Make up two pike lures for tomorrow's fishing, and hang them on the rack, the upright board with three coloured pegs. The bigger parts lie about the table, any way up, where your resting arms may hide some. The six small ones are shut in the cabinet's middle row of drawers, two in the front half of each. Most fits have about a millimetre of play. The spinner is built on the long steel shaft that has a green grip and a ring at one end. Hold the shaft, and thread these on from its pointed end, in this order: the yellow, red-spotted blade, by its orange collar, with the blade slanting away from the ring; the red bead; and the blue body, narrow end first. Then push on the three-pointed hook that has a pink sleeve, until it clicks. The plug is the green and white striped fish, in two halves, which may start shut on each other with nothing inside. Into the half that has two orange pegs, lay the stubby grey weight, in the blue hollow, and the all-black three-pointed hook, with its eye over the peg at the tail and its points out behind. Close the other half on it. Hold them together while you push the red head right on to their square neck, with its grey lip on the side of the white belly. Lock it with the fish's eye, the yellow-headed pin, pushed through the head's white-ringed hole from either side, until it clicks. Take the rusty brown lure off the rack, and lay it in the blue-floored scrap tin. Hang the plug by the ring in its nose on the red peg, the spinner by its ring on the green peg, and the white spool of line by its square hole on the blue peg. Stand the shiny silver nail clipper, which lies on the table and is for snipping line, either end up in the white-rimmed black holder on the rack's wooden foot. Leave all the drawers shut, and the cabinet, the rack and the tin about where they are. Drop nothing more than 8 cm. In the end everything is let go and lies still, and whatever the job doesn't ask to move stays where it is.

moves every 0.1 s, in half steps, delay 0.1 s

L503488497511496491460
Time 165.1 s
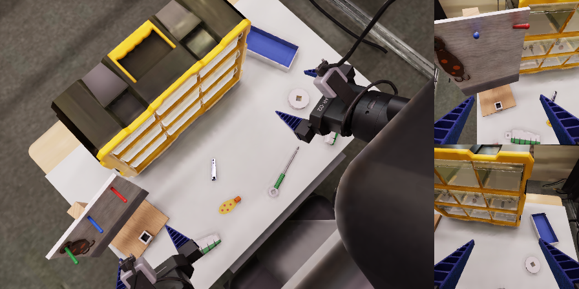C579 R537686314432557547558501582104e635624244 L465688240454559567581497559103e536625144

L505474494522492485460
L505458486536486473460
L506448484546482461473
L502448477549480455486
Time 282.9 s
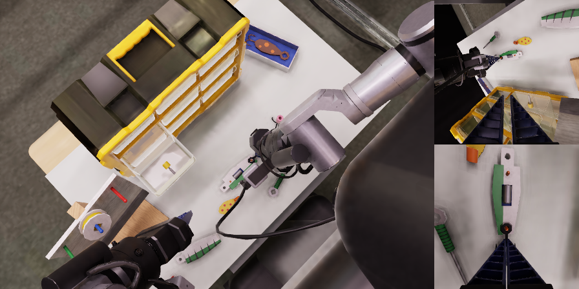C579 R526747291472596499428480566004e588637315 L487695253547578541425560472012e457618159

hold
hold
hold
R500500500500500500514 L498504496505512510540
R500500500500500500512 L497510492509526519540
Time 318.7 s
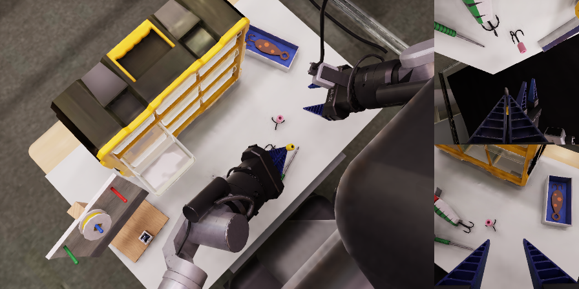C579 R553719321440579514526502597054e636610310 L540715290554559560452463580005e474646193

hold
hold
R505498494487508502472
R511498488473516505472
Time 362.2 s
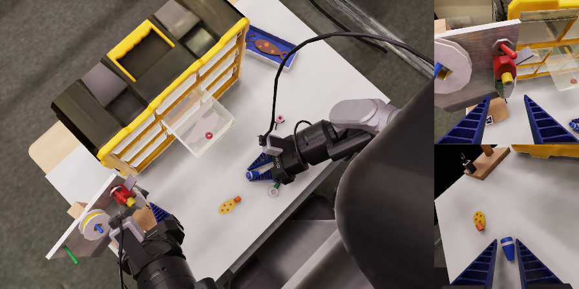C579 R520747278421553470490537592031e607648286 L462691254459563566582494557054e457619159

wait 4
R516488506
R532474513
R548460525487516491500
R550448532472532483500
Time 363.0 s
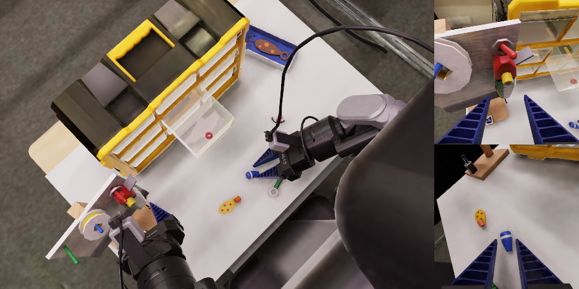C579 R525743281421554471493539592031e612645288 L462691254459563566582494557054e457619159

R544450529464546478500
R538456524458556472500
R527462509453558471500
R516468501453556471500
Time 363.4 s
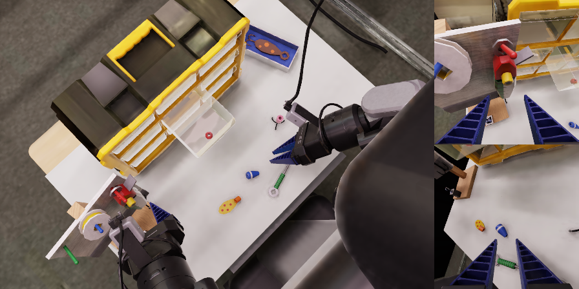C579 R535735288424563485536561571031e625634297 L462691254459563566582494557054e457619159

R501476487453556471500
R496482480453556471500
R487490467453556471500
R480496465453556471500
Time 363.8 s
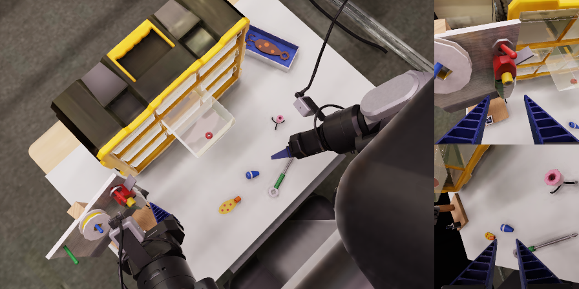C579 R535731287435576493573565521031e621627312 L462691254459563566582494557054e457619159

R470502456453556471500
R465510455453558471500
R457516447453558471500
R452524445455558469500
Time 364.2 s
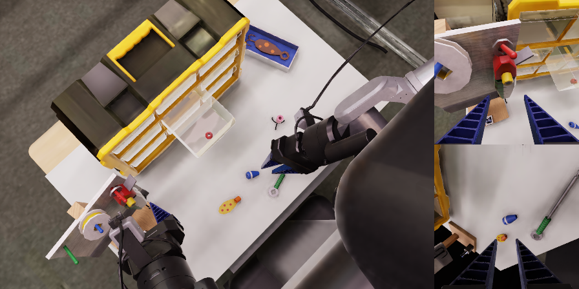C579 R530733279450586489582543464031e610630316 L462691254459563566582494557054e457619159

R448530447456556471500
R447534451458554472500
R457530464469542480500
R468526476479530484500
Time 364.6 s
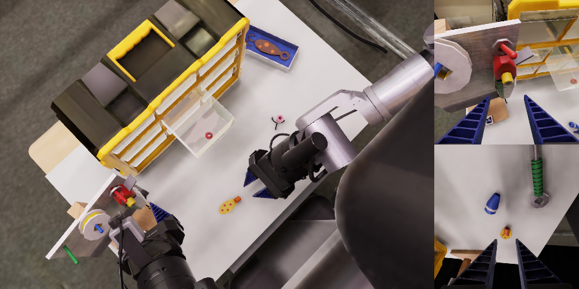C579 R519739267462590478565509424031e597638312 L462691254459563566582494557054e457619159

R488516489490516491500
R494504500
hold
hold
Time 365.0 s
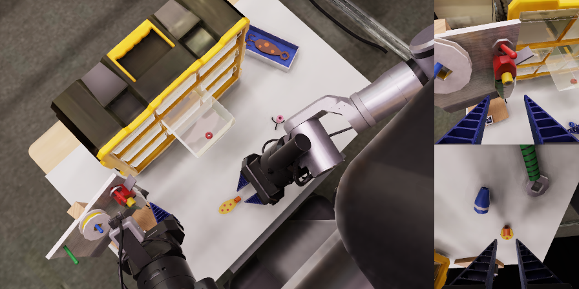C579 R516741265465590476557500418031e593641309 L462691254459563566582494557054e457619159

hold
R497512497500500500495
R493522493500500500495
R493522493
R496514496
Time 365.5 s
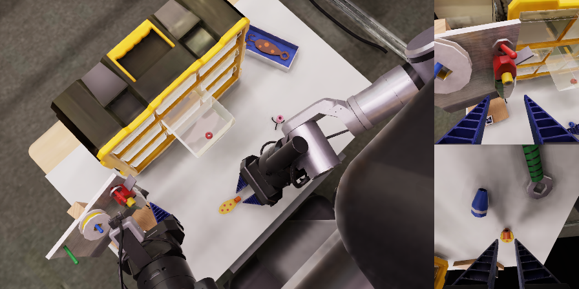C579 R515744264464590476557500418028e592642308 L462691254459563566582494557054e457619159

R496510496
R494510495
R496510496
R497510497
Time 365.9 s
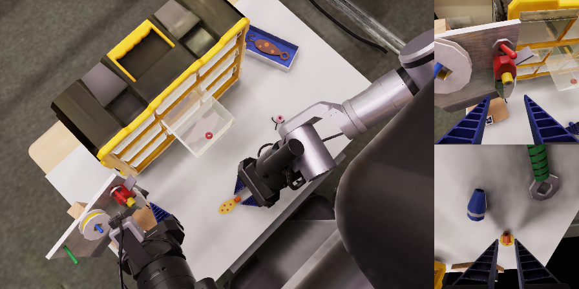C579 R514747263464590476557500418027e590643307 L462691254459563566582494557054e457619159

R496510496
R496510496
R497506497
hold
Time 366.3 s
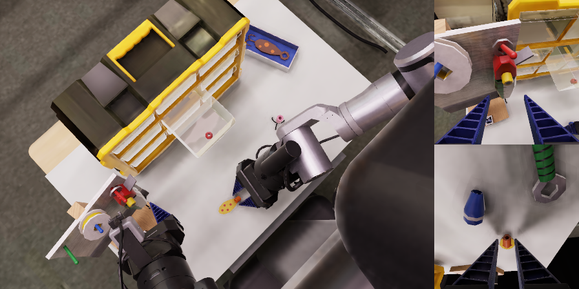C579 R514749263465590476557500418027e588644306 L462691254459563566582494557054e457619159

hold
hold
hold
R501500499500498500473
R500500500500498500473
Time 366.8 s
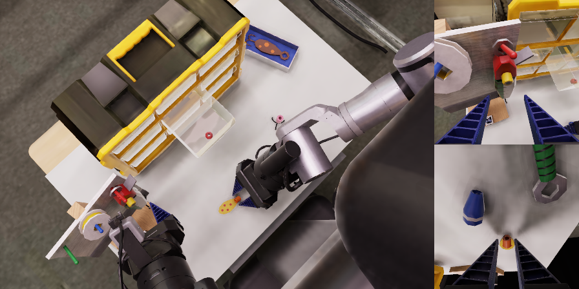C579 R514749262465590476557500418021e588644305 L462691254459563566582494557054e457619159

R500500500500500500487
R500500500500500500488
R500500500500500500488
R500500500500500500488
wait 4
R500478500 L506502503494508497471
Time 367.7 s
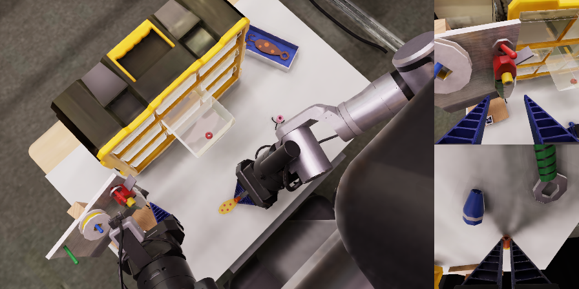C579 R513749262465590475557500418012e588644306 L462691254459563566582494557054e456618160

R500458500 L513506504487516496471
R525440517507496501490 L542516519480530495483
R552432534514494502490 L572528528474542493500
R577440546511494502490 L594536540480544492500
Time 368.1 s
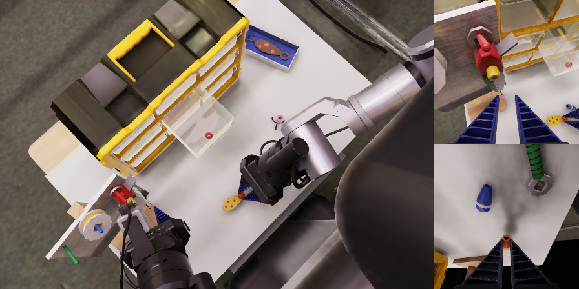C579 R518740266465591479559504419012e595640310 L469695256472573563590498543026e453617164

R587450550509494502490 L602544542484542494500
R596464561510494501490 L608554536486538495500
R596468558509494502490 L603554535489536498500e527564563
R599472561509496502490 L605560531489536498500e537562558
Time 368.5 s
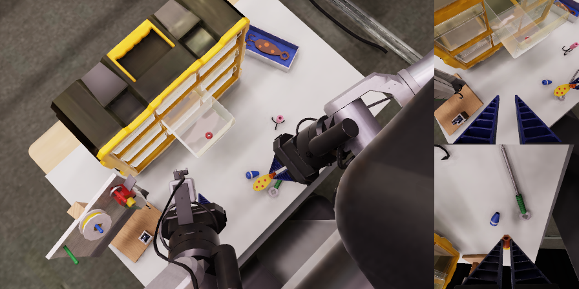C579 R536731278465592485562511423012e612628317 L491704264494581559599497514026e453625179

R599474561508496500490 L603562529491534498500
R596478558 L602566525493534499500
R589480557 L599568523493534502500
R571488544 L596574520494536503500
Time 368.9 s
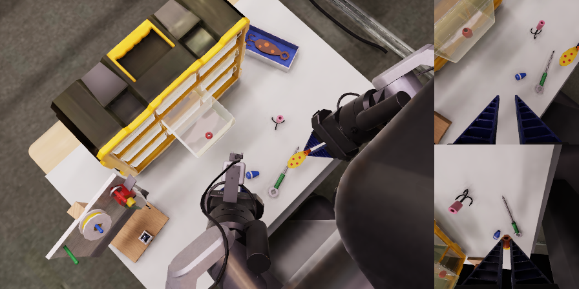C579 R556726291465593488564515425013e624612321 L514717269510584553599496487026e461637192

R554494533 L594578516497538503500
R528496514 L582582505499538504500e556532546
R512500505 L574584500499538504500e558528540
L553572492499528504500
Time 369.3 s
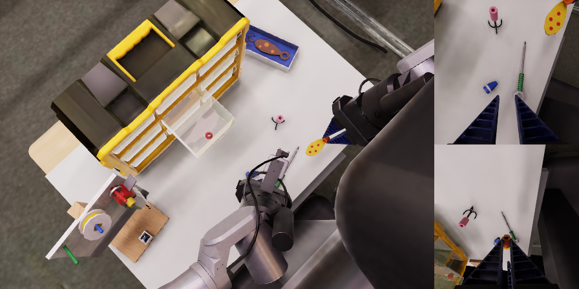C579 R565724297465593488564515425013e627604322 L534733272523585548591498459026e471643204

L532556492500522506500
L512530492499512504500
L500510497
hold
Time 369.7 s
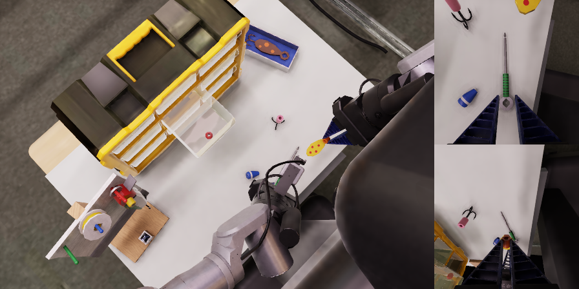C579 R566724297465593488564515425013e627604322 L540742271527586544586499448026e477646208

hold
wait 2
L505510507
L506520511
L505520510
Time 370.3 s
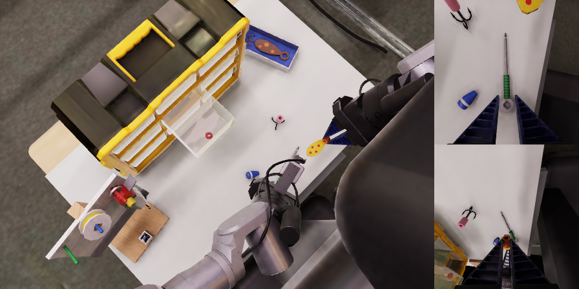C579 R565724296465593488564515425013e627604322 L540743272527586544585500448026e478646209

L500516503
L503512503
L504512501
L504512501e512508492
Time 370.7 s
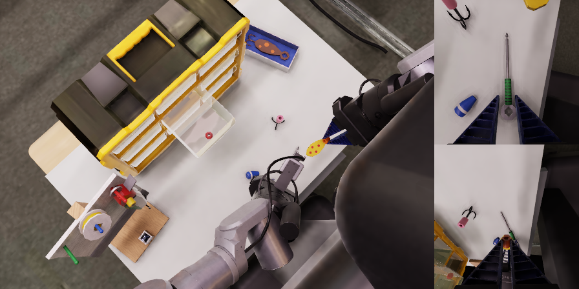C579 R565724296465593488564515425013e627604322 L541746274527586544585500448026e481647210

L503512503e512508492
L502510504
L503508506
L501506501
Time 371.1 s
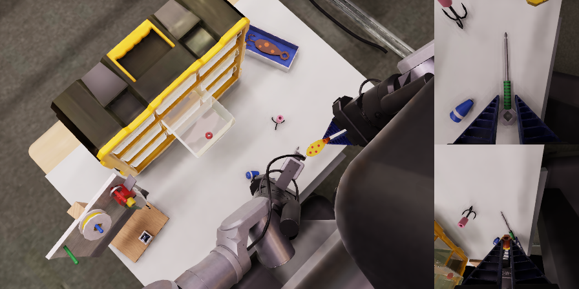C579 R565724296465593488564515425013e627604322 L541749274527586544585500448026e483648210

hold
hold
hold
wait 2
L500500500501500499474
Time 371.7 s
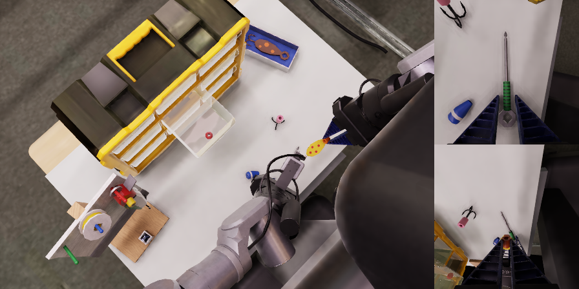C579 R565724296465593488564515425013e627604322 L542749274527586544585500448026e484648210

L500500500501500499474
L497502500500500500488
L497502500500500500491
L496502499499498501491
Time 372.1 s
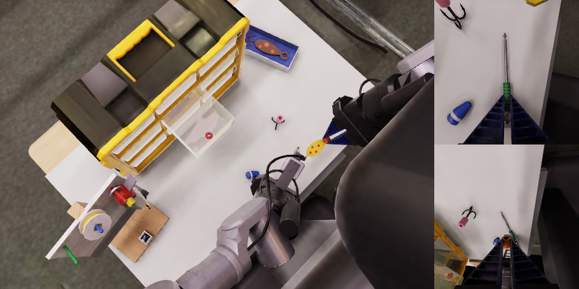C579 R565724296465593488564515425013e627604322 L542749275528585544585499448010e484648210

L496500499499498501491
hold
hold
hold
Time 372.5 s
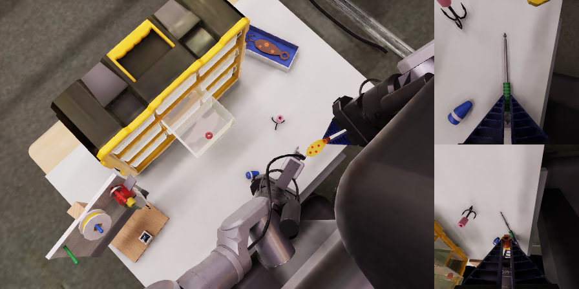C579 R565724296465593488564515425013e627604322 L542749275527585544586499448010e483648209

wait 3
L500478500
L501456499501500499491
L511446491509492473491
L513448477513486453491
R494496497490508507490 L490450464516480450491
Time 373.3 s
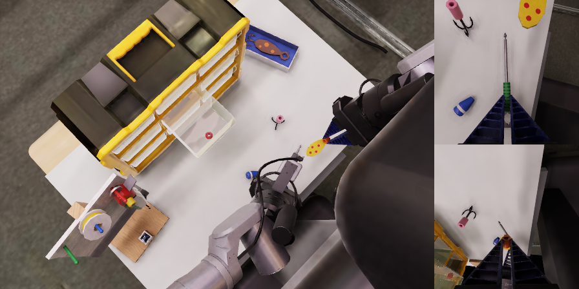C579 R565724296465593488564515425013e628604322 L542741272536580548587490452010e477647203

R488492492482514514490 L481440464520476448491
R466474477472524518490 L456440457525470452491
R437454459463530523490 L441438454526466456491
R414440449461528522490 L426440454527460465491
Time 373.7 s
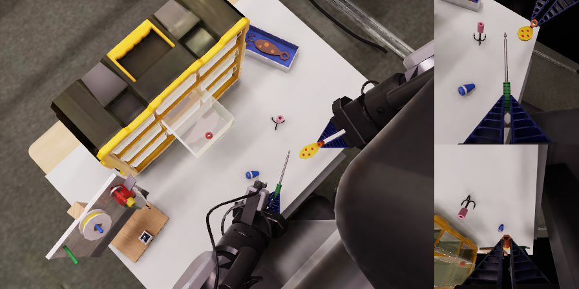C579 R559719292452585479552508415013e628604322 L535728265550554568587465464010e473643178

R407434445464524519490 L416442456528458472491
R397428441467520518490 L413446456527456479491
R396430442470518515490 L410450459528454485491
R394430444468516514490 L418456463527452492491
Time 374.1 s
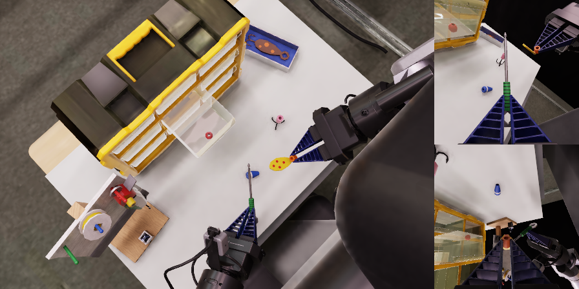C579 R539706281437571468536490407013e626608321 L518715256533528590587454482010e483639157

R394430444468516514490 L424464468524452498491
R390434451468516514490 L441470476521454503491
R389434453465516511490 L452478481520454510491
R385440460464514513490 L474488487515464511491
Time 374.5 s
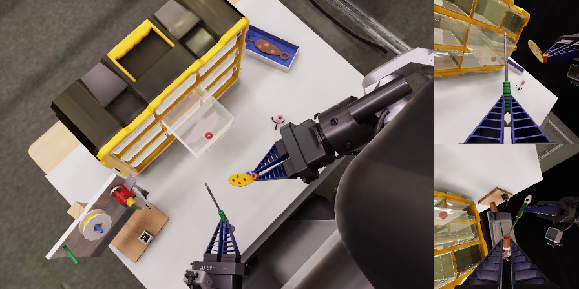C579 R516691269426555461526470408013e622618319 L504707250501510600590456504010e498639150

R381440464461514516490 L487498491507474510491
R385464487454512515490 L493500496504486504491
R387480505448512515490
R435516509469506510490
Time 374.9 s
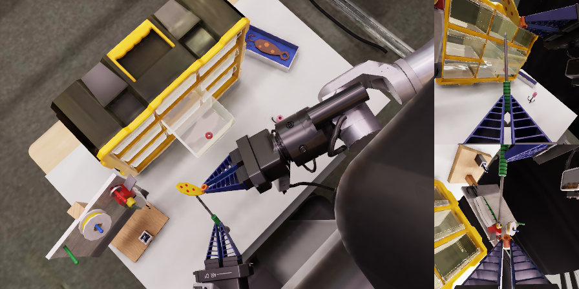C579 R491680264416531455522443421013e608629319 L501706249485504599590460515010e508641152

R484534496486502503490
R504528496
R500510497
hold
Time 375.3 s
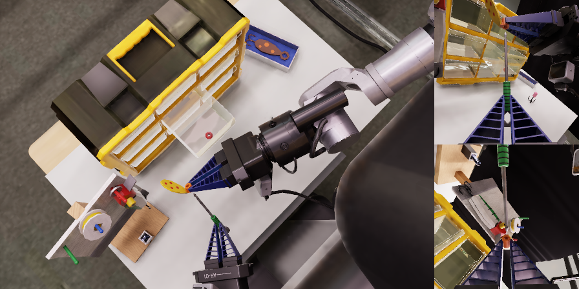C579 R487684264415523454522435427013e597631320 L501706249485504599590460515010e508641152

hold
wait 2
R503504497501498501490
R505508494503498503490
R505510494
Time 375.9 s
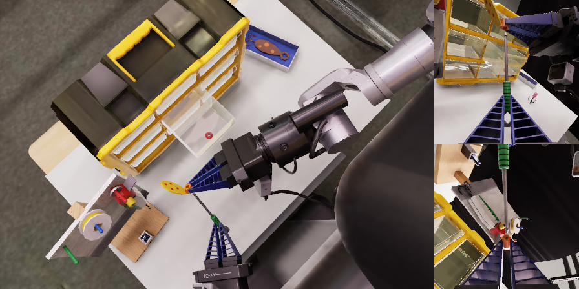C579 R487684263415523453523436427013e596632320 L501706249485503599590460515010e508641152

R505510494
R505508494
R505508494
R505508494
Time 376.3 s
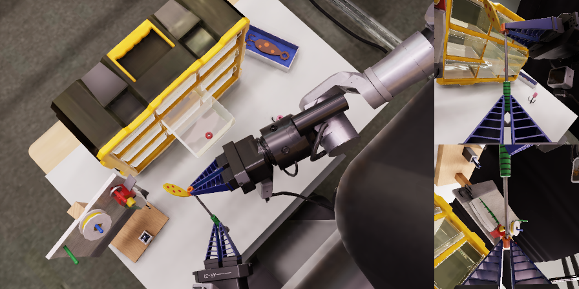C579 R488686262415523453523436427013e597633319 L501706249485503599590460515010e508641152

R504508496
R503506497
R501504499
hold
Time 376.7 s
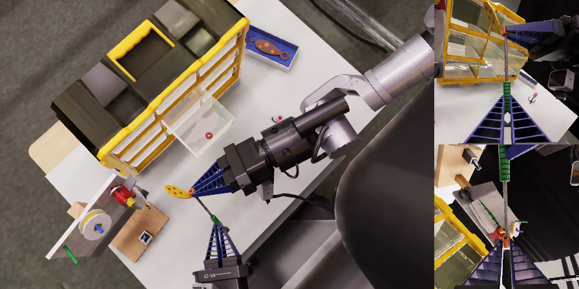C579 R488686262415523453523436427013e597633318 L501706249484503599590460516010e508641152

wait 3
R511518488
R520536478
R524540473
R520534478
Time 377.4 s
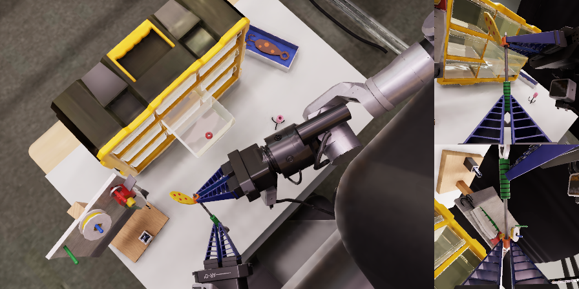C579 R491691258415523453523436427013e597635316 L501706249484504599590460516010e508641152

R514524485497500500490
R509518487
R508516488
R509516490
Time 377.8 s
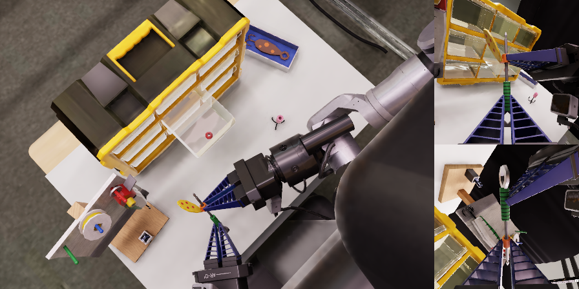C579 R494696255415522453523435427013e597638313 L501706249484503599590460516010e508641152

R507512493
R505510494
R504508496
R504506496
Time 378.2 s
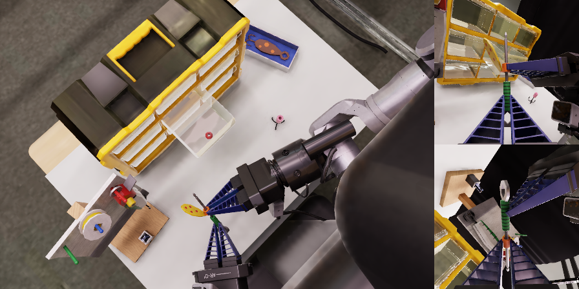C579 R495699253415522453523435427013e597640311 L501706249484503599590460516010e508641152

R503506497
R504506496
R504506496
hold
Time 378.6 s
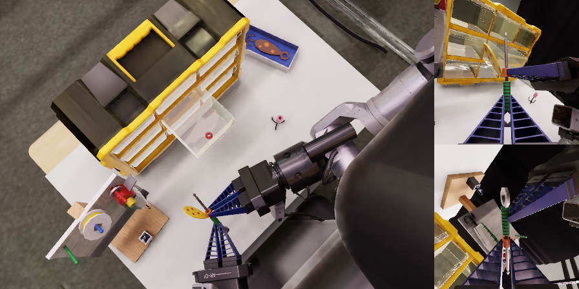C579 R496700252415523453523435427013e597640310 L501706249484503599590460516010e508641152

hold
hold
hold
R499498501500500500514
R499498501500500500513
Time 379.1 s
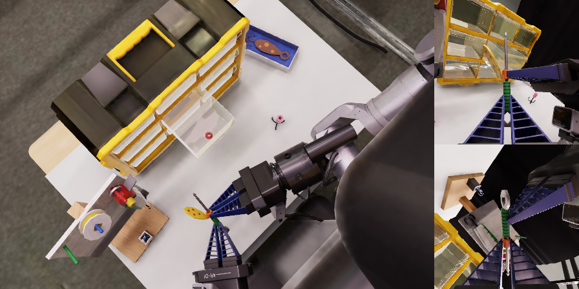C579 R496701252415523453523435427014e597640309 L501706249485503599590460516010e508641152

R499498501500500500510
hold
R517494511
R538490521
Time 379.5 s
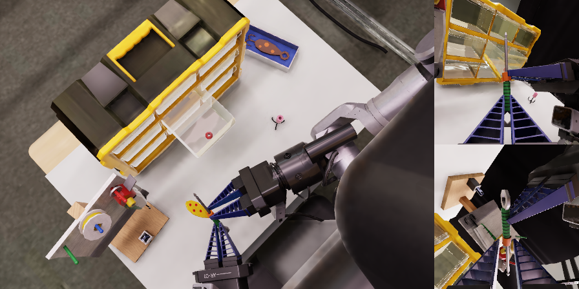C579 R497700253415523453523436427024e598639311 L501706249485503599590460515010e508641152

R560480544506500481500
R571466562511502464500
R556450575512504460500
R543448577512504457500
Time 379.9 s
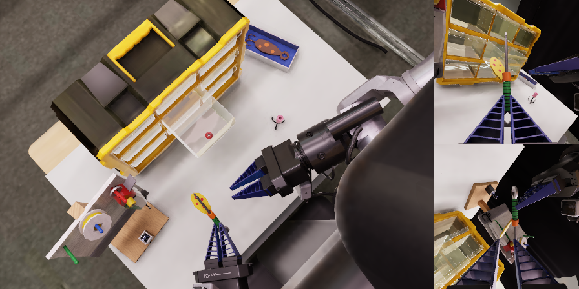C579 R509697264420542456510438423024e611627318 L501706249485503599590460515010e508641152

R525448585514504456500
R514452586514504456500
R497460586516504455500
R485468584519502455500
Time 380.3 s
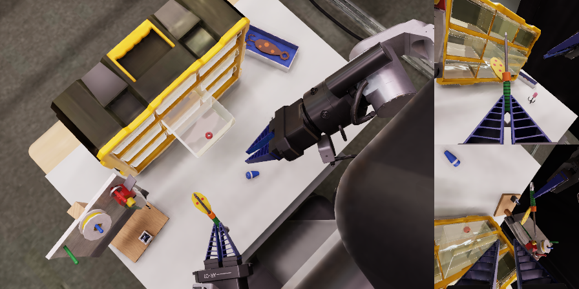C579 R516690282440572464486446417024e620615322 L501706249485503599590460515010e508641152

R469474575518502457500
R462482565518502457500
R453496554516502455500
R450508543518504454500
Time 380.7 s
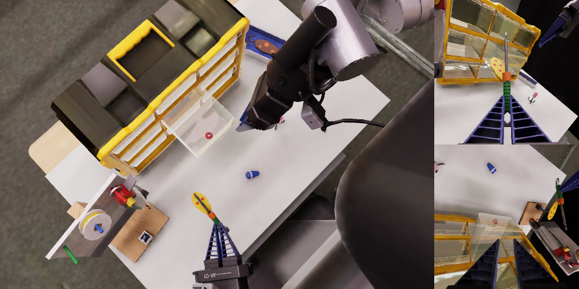C579 R511686297469592475468465412024e600614330 L501706249485503599590460515010e508641152

R446522526518504454500
R444532511516504453500
R447544492515504454500
R450552481514504458500
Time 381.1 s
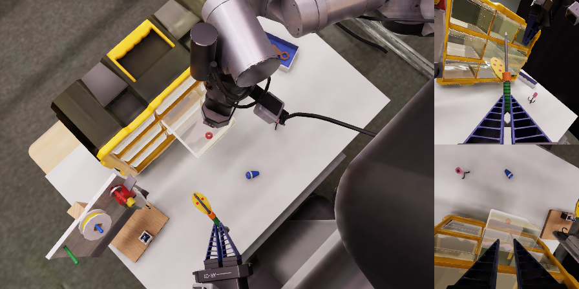C579 R500692300502599487458489410024e567617328 L501706249485503599590460515010e508641152

R474564487509502476500
R494570500504502493500
R504566504
R503558500
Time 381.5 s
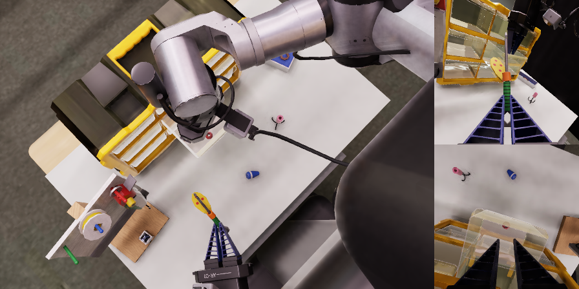C579 R495704298516598492456500410024e550620318 L501706249485503599590460515010e508641152

R501532501
R503510500
hold
hold
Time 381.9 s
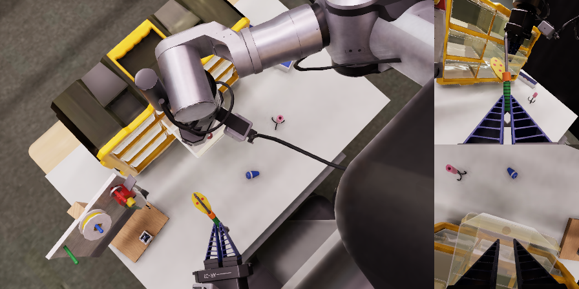C579 R495710298517598492456500410024e550622316 L501706249485503599590460515010e508641152

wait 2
R501514499
R503524500
R507524498
R504516498
R504514498
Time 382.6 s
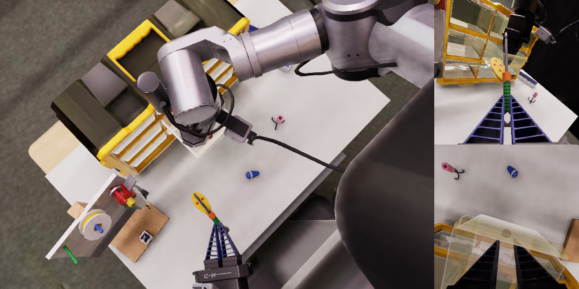C579 R496714298516598492456500410024e550624315 L501706249485503599590460515010e508641152

R503514500
R504514498
R504512498
R504512498
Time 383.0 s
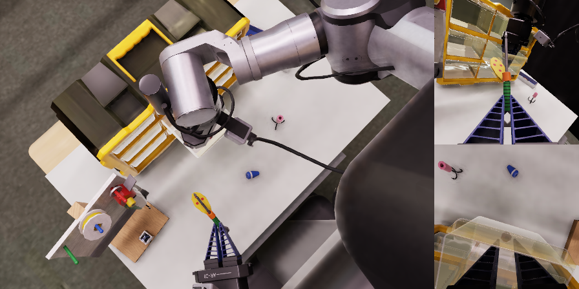C579 R496716298516598492456500410024e549625314 L501706249485503599590460515010e508641152

R501512499
R501508499
R503504500
hold
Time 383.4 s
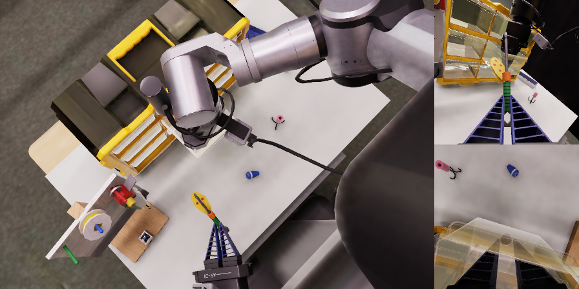C579 R496718298516598492456500410024e549625313 L501706249485503599590460515010e508641152

hold
hold
R503502500500498500476
R501500499500498500476
R500500500500500500484
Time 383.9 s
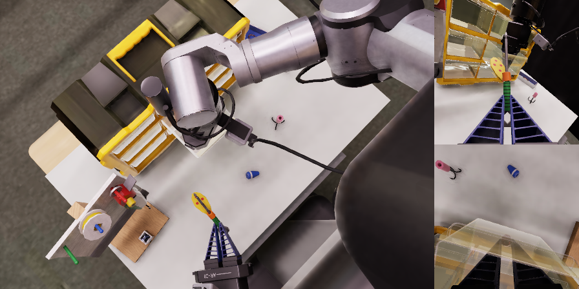C579 R496718298516598492456500410017e550625314 L501706249485503599590460515010e508641152

R500500500500500500484
R500500500500500500484
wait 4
R497480503503500503490 L503500497498506509490
R495458506505500507490 L503502494497512519490
R489432506506500514490 L502510474494520530490
R486418509508498518490 L504518457493526537490
